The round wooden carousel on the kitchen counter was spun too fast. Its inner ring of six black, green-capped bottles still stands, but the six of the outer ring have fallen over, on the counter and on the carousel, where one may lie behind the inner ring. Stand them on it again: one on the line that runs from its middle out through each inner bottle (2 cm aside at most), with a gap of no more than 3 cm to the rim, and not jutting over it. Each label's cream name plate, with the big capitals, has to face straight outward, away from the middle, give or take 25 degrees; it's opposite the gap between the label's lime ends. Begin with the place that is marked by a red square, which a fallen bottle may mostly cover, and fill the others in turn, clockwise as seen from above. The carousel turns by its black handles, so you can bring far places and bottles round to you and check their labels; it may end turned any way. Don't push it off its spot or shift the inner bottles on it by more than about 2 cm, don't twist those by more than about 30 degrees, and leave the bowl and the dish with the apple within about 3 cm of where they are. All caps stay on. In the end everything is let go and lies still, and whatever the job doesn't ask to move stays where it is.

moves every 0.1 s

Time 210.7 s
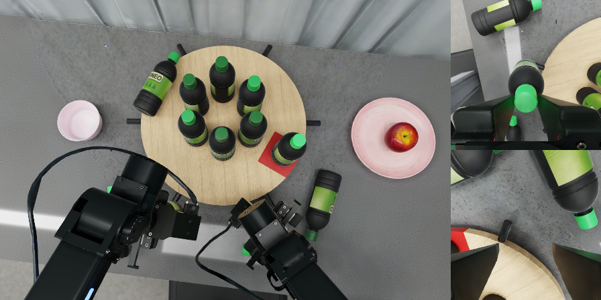C579 R525681237505599514438514423058 L462652243499600499520501598029

R472534452491456518500 L549487520501446498490
R472529456493464517500 L547490519501444499490
R476519467495476515500 L544495518502444500490
R479512474496484513500 L541497518502443500490
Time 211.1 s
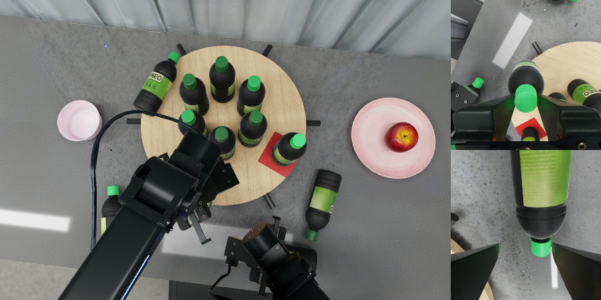C579 R521692223490599506477504403058 L480651251499600498456502590029

R483506483495492511500 L537499517502443500490
R486503487495495509500 L533500518503443500490
R488502489494497508500 L526499516503449500490
R489502488494498508500 L520498515503455500490
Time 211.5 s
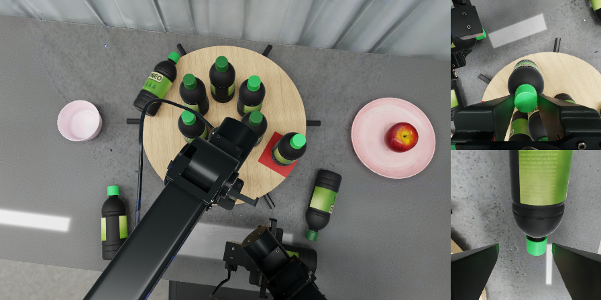C579 R519693222487599507482504402058 L493653258499600497407500537029

R489502488494498508500 L513495512503468500490
R489502488494498508500 L508494510503479500490
R490501490495498506500 L504493507503490500490
R493501493496499505500 L501493505503496499490
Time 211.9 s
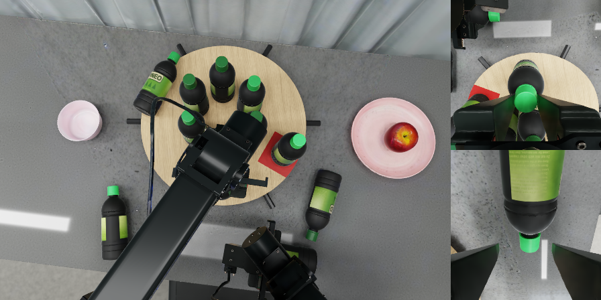C579 R517693220483598503483500401058 L496653260498600497401499514029

R495500495497499503500 L501493505503499499490
R497500497 L501493505503499499490
R499500498 L500493505503499500490
L500494505504499500490
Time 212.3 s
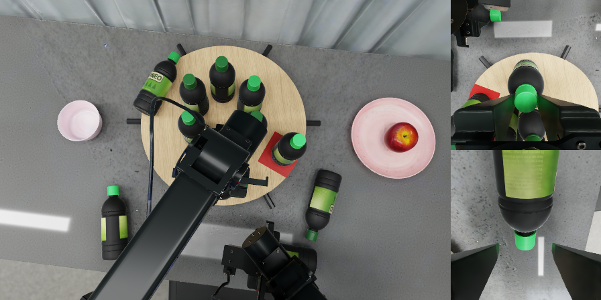C579 R517693219481598501484498401058 L496653260499600497401499513029

L500496505503500500490
L500497503
L500496502
L500497501
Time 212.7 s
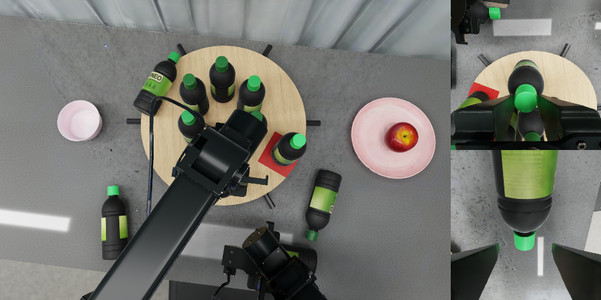C579 R517693219481598501484498401058 L496653261498600498401499513029

L500497501
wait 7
L500504500499499500490
L500508499497498500490
L501511498497498500490
L501514498496498500490
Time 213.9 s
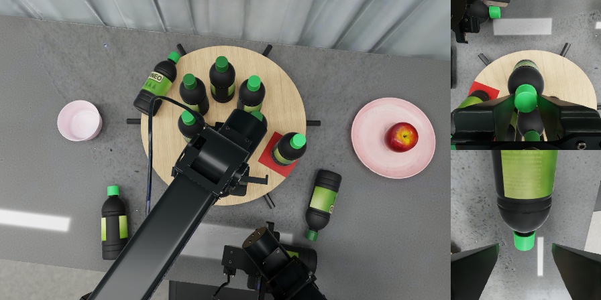C579 R517693219481598501484498401058 L496653261499600499401499512029

L501516498496498500490
L501516498497499500490
L500515498
L500514499
